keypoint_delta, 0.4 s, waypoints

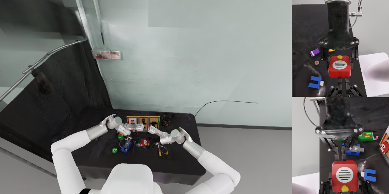R 14 968 419, -78 61 8, 19 11 98, 50. L -36 950 422, 65 74 -18, -16 -10 -98, 8. Camera 1186, 1 74 68, 100 -1 0

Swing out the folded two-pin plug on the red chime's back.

R497497497495487514487484486 L498507500507494503506493494
